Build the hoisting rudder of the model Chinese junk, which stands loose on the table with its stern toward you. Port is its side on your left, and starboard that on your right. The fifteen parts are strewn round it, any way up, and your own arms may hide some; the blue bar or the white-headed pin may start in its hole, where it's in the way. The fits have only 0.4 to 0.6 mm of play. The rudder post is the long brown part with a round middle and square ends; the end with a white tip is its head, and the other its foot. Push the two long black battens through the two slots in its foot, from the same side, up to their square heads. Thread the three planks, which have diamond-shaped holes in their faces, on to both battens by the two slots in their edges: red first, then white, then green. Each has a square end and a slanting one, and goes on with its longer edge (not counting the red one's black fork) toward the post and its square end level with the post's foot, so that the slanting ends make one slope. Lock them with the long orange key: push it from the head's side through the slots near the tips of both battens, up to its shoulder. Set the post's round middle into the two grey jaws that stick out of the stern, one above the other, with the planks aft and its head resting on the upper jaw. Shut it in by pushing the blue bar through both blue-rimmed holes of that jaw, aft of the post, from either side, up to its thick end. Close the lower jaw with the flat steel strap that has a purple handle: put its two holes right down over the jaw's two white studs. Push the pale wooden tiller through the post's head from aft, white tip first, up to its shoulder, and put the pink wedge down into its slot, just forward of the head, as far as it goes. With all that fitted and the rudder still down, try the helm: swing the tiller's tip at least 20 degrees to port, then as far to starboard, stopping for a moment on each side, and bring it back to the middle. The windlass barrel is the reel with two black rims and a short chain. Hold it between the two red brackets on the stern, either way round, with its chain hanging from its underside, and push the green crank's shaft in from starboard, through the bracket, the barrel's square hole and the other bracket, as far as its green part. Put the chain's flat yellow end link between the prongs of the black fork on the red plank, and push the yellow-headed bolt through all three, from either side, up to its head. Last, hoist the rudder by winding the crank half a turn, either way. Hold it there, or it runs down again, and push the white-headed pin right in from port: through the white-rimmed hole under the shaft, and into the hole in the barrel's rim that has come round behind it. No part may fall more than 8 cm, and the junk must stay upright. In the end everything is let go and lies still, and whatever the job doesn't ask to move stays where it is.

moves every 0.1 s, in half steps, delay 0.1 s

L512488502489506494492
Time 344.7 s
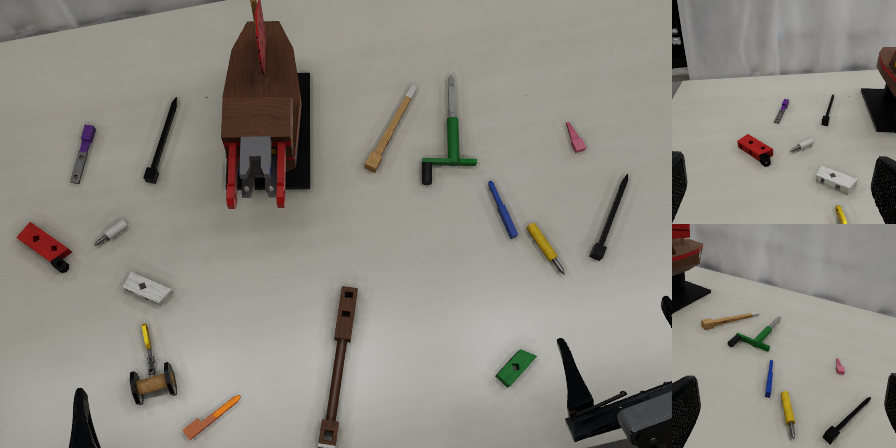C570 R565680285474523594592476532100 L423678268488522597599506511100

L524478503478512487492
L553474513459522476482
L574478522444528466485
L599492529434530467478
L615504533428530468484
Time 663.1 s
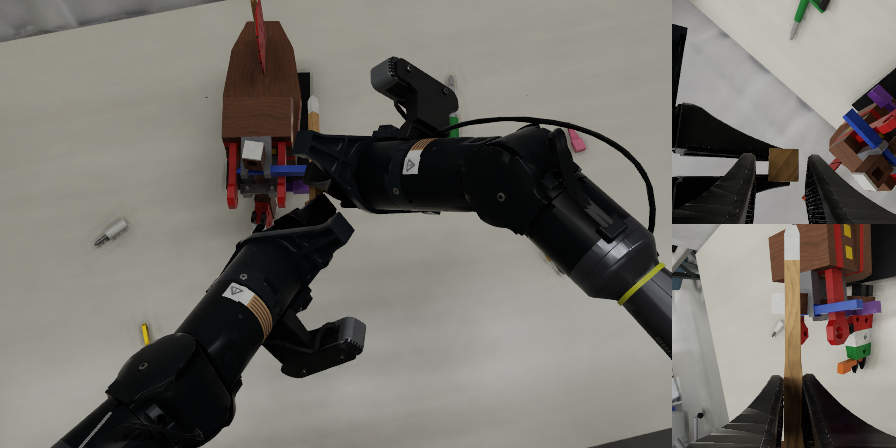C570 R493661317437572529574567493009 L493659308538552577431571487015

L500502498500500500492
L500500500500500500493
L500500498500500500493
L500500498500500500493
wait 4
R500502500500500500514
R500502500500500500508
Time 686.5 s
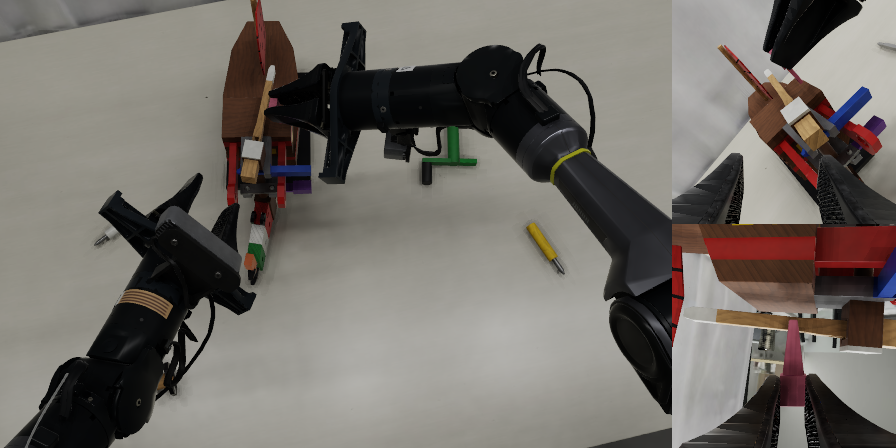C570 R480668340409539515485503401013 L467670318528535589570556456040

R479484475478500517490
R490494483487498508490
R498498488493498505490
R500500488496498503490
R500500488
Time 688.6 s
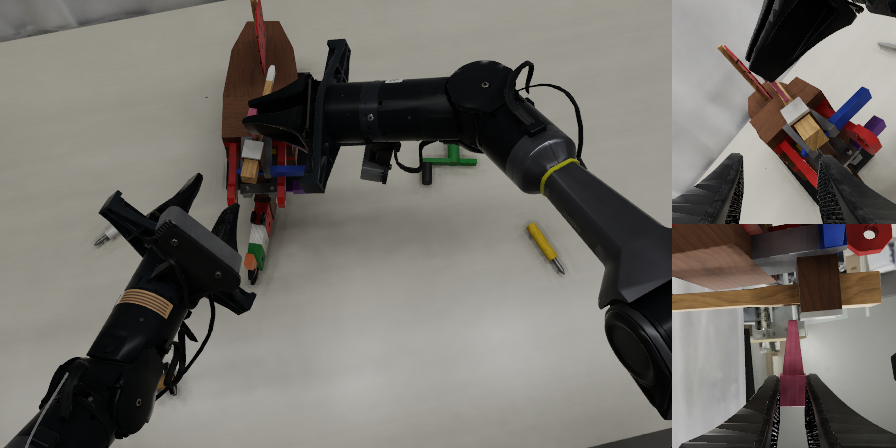C570 R477667337406533512485492401013 L467670318528535589570556456040

R499512504
R499512504
R499510504
R501508504
R500504502
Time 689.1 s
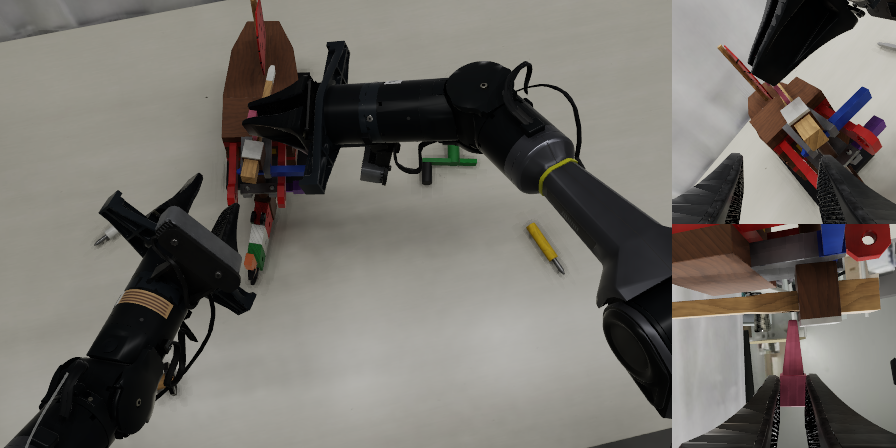C570 R477669337406534511485491402013 L467670318528535589570556456040

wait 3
R502500502
R501502504
hold
hold
R502496502
R502496502
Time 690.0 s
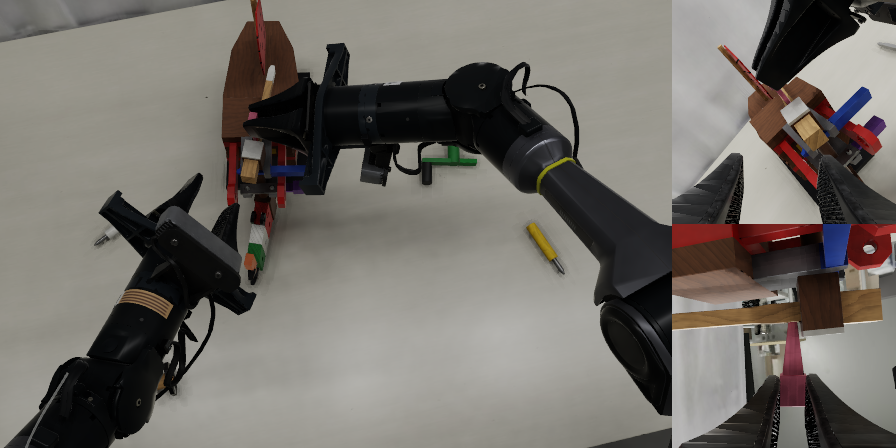C570 R478669337407534511485491402013 L467670318528535589570556456040

R502496502
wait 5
R500500500
R500502500
hold
R500504500
R500506498
R498510498
R498516498
R499520496
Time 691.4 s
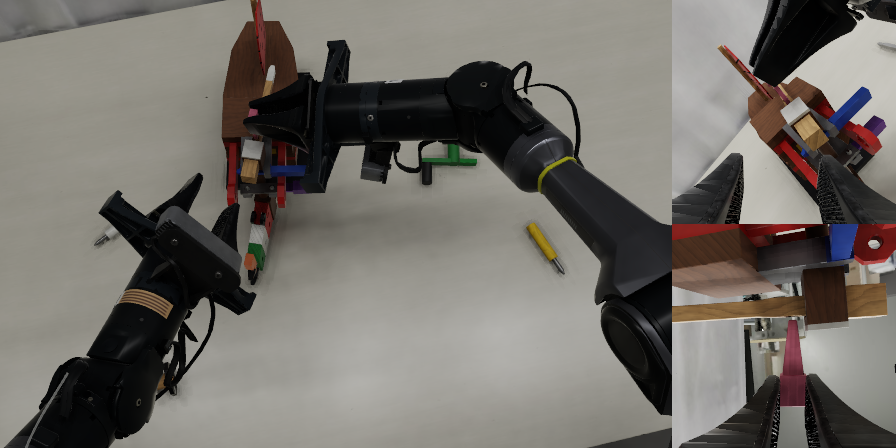C570 R477669337406533512485493401013 L467670318528535589570556456040

R499526496
R501528496
R501528496
R499532496
R501534496
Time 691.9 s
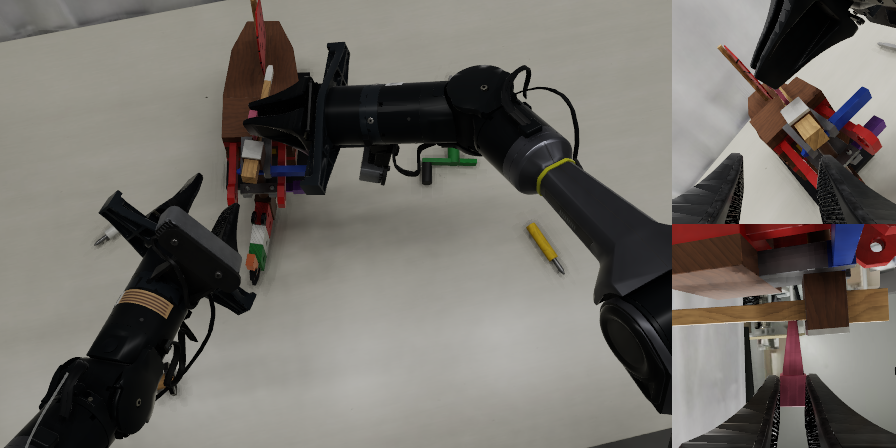C570 R477669337406531512485493401013 L467670318528535589570556456040

R501532496495502495490
R501532496495502495490
R501532496495500495490
R501532496495500495490
R501532496495500493490
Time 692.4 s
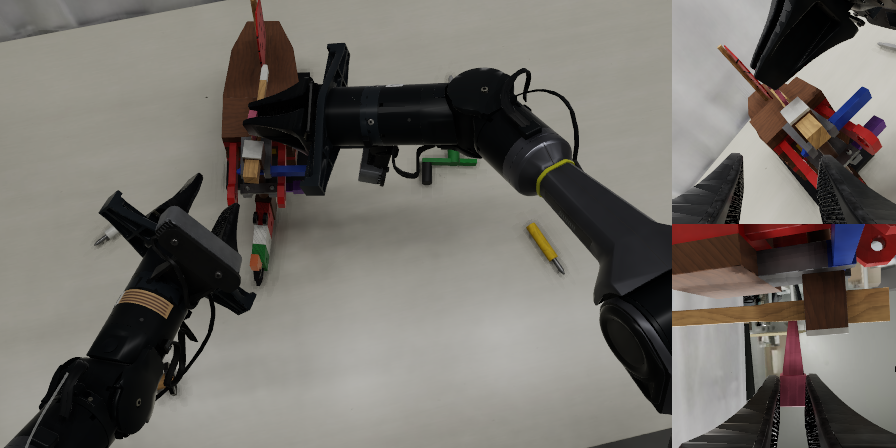C570 R477669337406530512485493401013 L467670318528535589570556456040

R501530496495500495490
R501528496497500496490
R500500500500500500490
hold
hold
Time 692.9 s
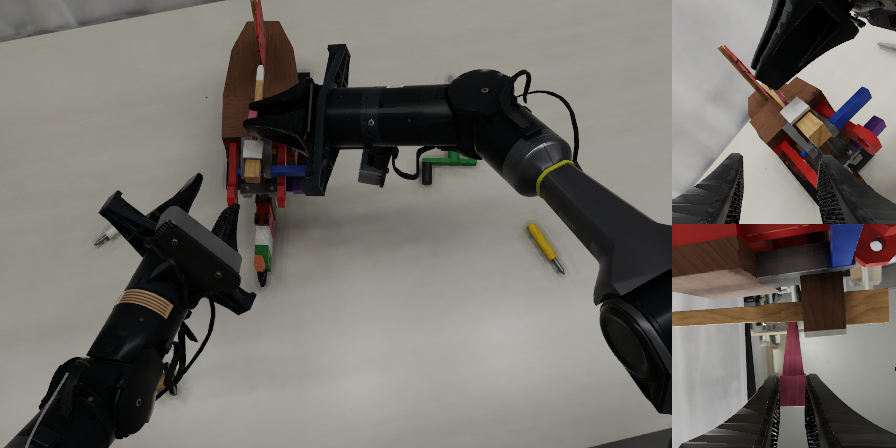C570 R477670337405530512485492401013 L467670318528535589570556456040

R500504498
R500494500
R500482502
R500484502
R500484502
R497478504
R497474504503500504490
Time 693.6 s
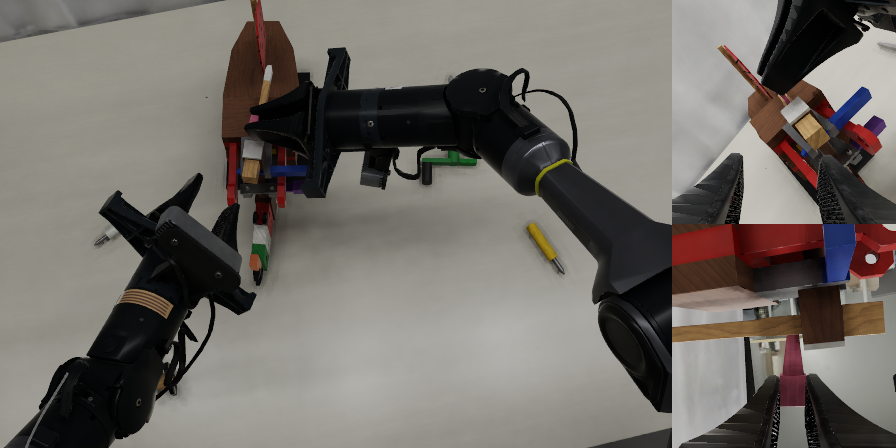C570 R477671337406533511485491402013 L467670318528535589570556456040

R497472504505502505490
R497472504505502505490
R499474504503500504490
R499476504
R500480502
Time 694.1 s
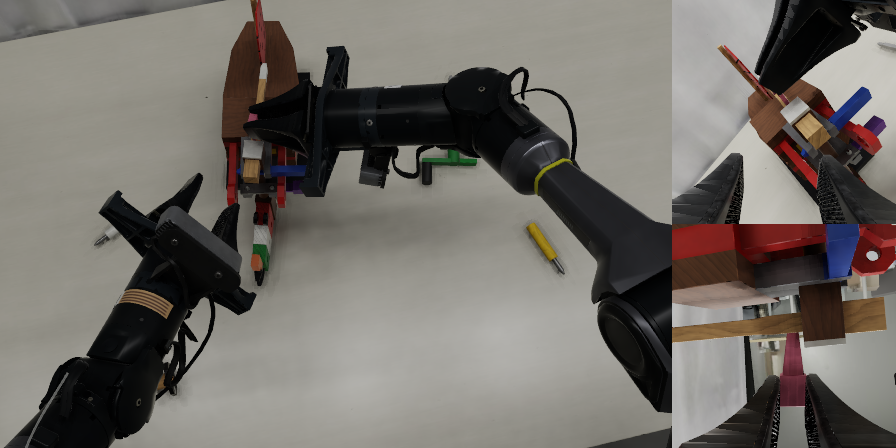C570 R477670337406532511485491402013 L467670318528535589570556456040

R502486502
R502488500
R502490500
R502492500
R500496500
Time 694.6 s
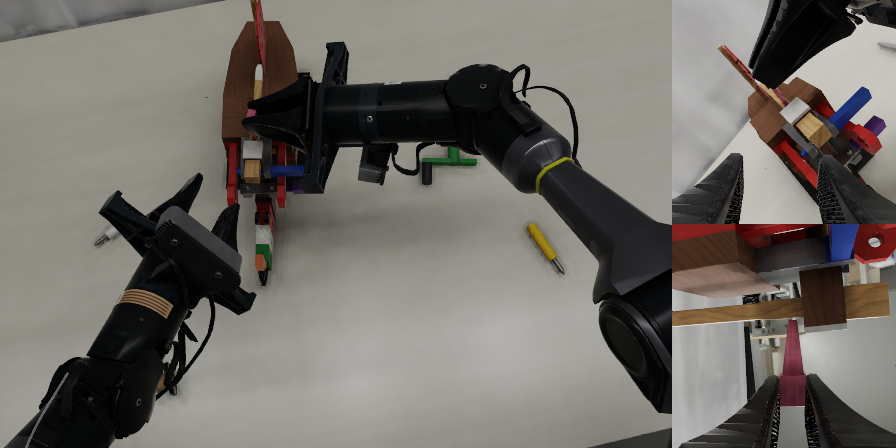C570 R477668337406531512485492402013 L467670318528535589570556456040

hold
R500504498
R500504498
R500504498
R500504498
R500504498
R500504498
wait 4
R500504500498492498490
R498506498497482496490
R498508498497478496490
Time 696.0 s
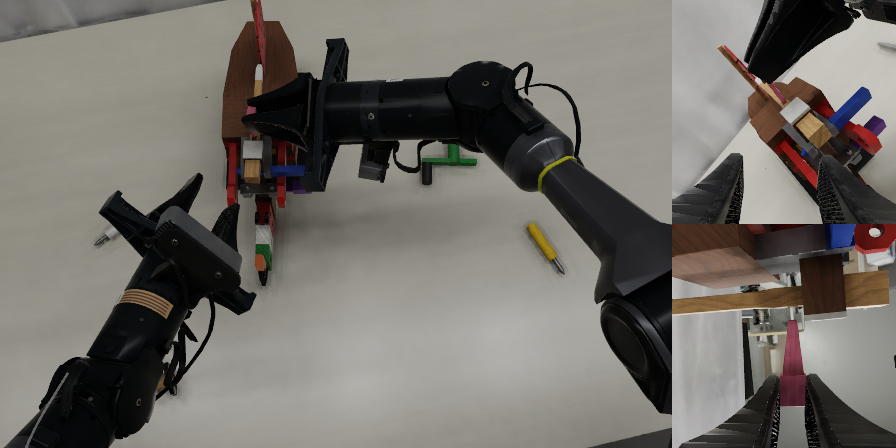C570 R477667337405530508489492401013 L467670318528535589570556456040

R498516498495478493490
R498518500497486494490
R500516500497494496490
R500512502
R499510504
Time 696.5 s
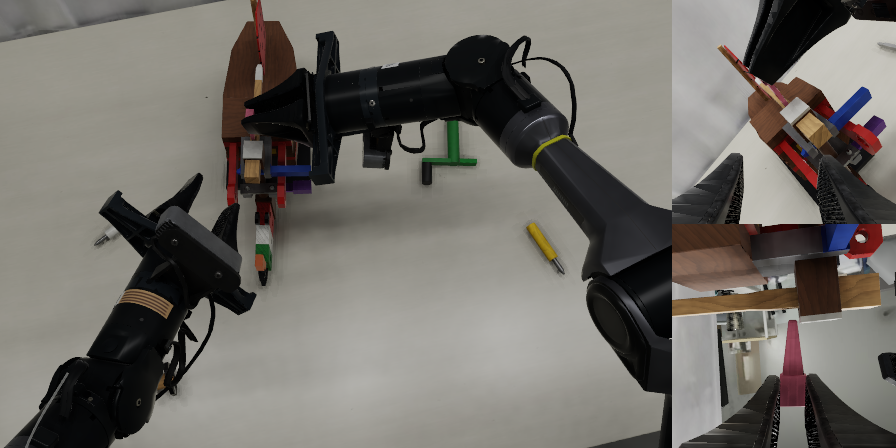C570 R477668337405532499498491400013 L467670318528535589570556456040

R499510504
R499510504
R499510504
R500506502
hold
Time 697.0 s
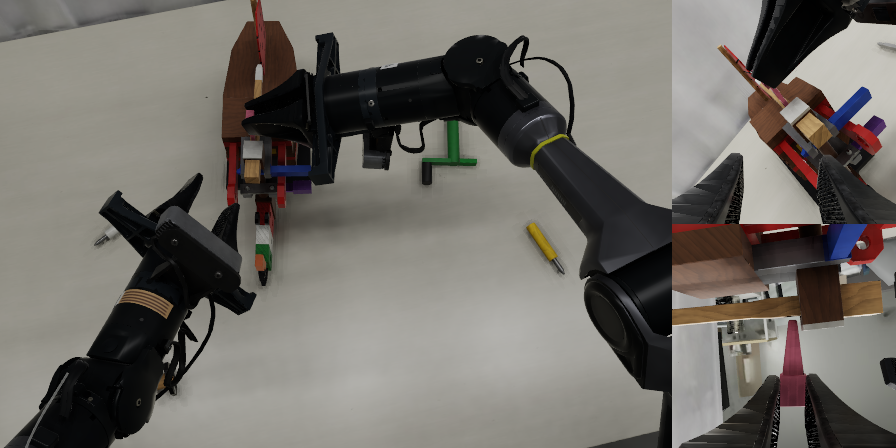C570 R477669337405532499498490401013 L467670318528535589570556456040

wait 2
R500502500
R500504500
R500504500
R502506500
R502508500
R500508500
R500510498
R500514498
R500516498
R500518498
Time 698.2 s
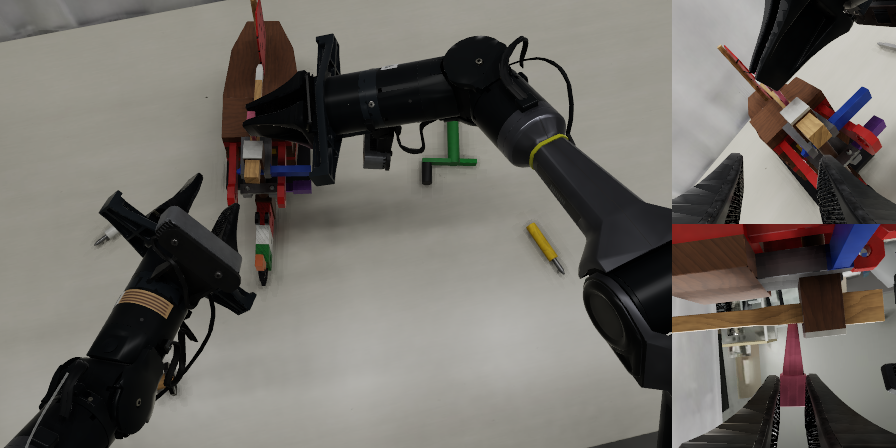C570 R477670337406533499498490400013 L467670318528535589570556456040

R498520498
R498520498
R498518498
R498516500
R498512500
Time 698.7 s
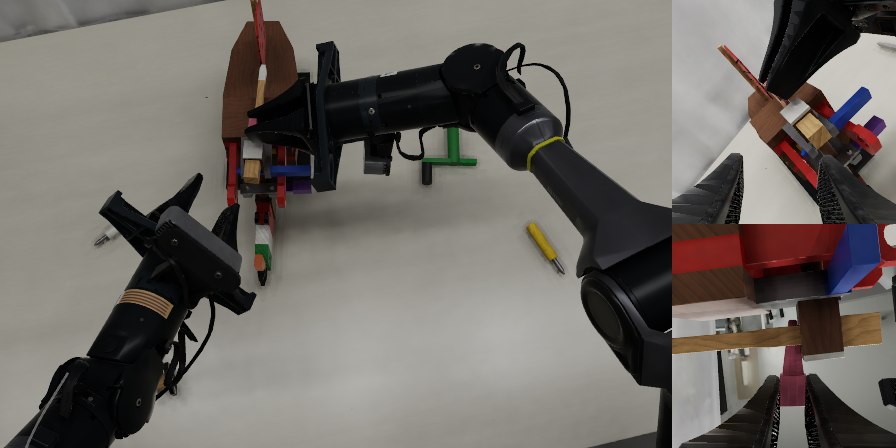C570 R477673337406533498499490401013 L467670318528535589570556456040

R498510500
R500508500
R498508500
R498508500
R498508500
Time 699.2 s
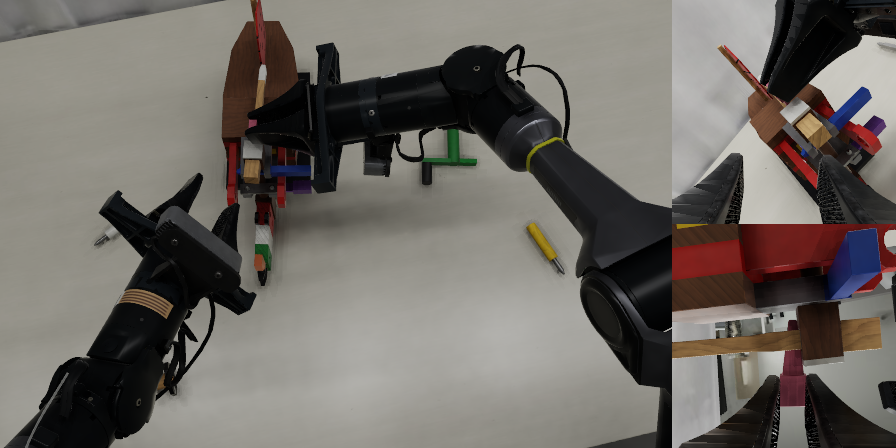C570 R477673337405533498498490401013 L467670318528535589570556456040

R500506500
R500506500
R500506500
R500504500
R500504500
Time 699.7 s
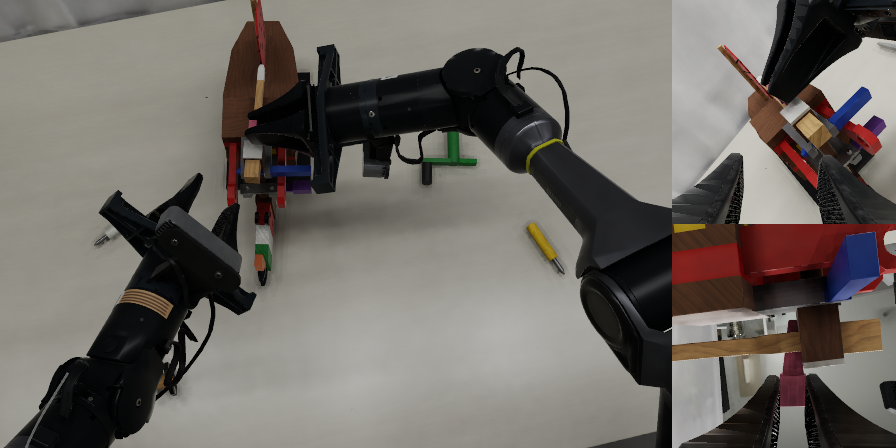C570 R477674337405532499498489401013 L467670318528535589570557456040

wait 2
R500502500502500500514
R500502500502500500507
hold
R498496498
R500496498
R500496498
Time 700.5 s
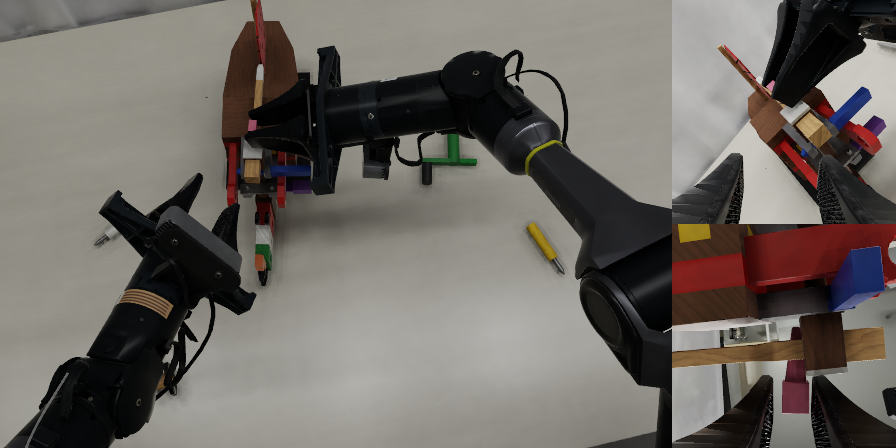C570 R477675337405533500497490401020 L467670318528535589570557456040

hold
R510492497 L511482495499504494500
R520488499 L521464491496506487500
R547480498504498501500 L549474480479510475500
R569470499510498499500 L570488473462512467500
R587460497538492499504 L568512471450504465495
R594450492565488499500 L556524471445496471495
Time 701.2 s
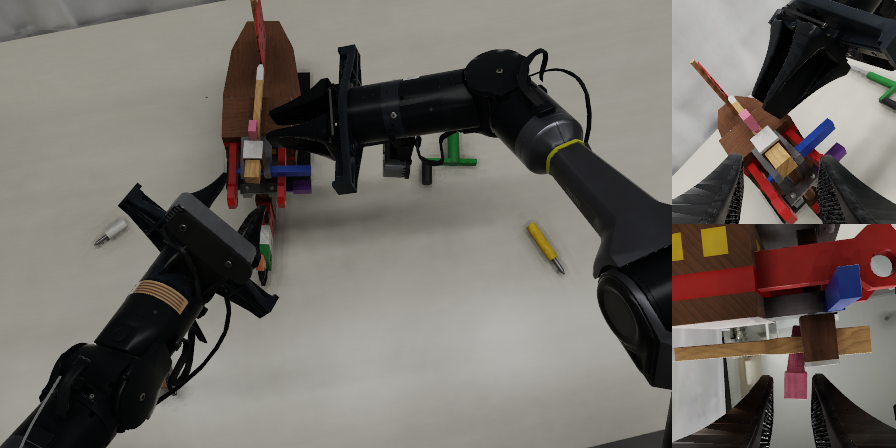C570 R488672337406533501499500400022 L478667315540546579575534443037

R587450485583484495506 L537532477450490479494
R556464487561488496500 L518528486461484487500
R550468485561486496500 L507528491463478491500
R553470481568486493500 L498524500465466491500
R564468476582482491500 L492522503463458493500
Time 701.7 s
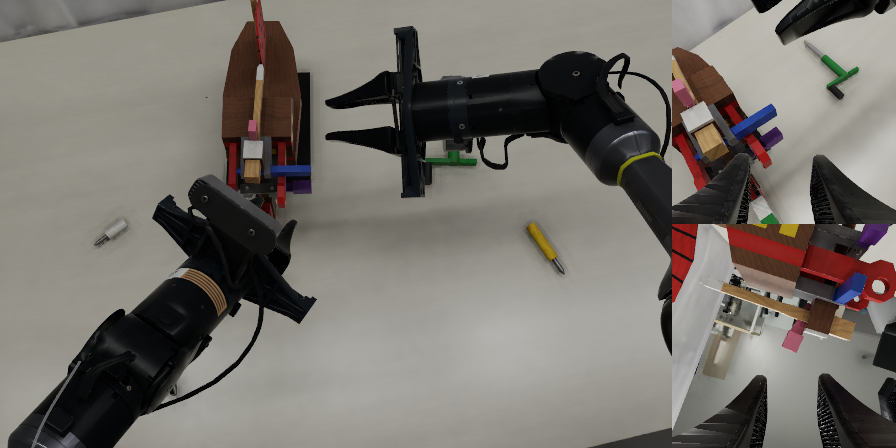C570 R501666334407535508509545411026 L482672312535563569585510448032

R564468474586482487507 L476514513471446492500
R562470472588482488507 L465508522478440495500
R559474469587480485507 L462500529489438494500
R557476469587480483500 L461494533495442493500
R553480467587480481505 L467498534501454494500
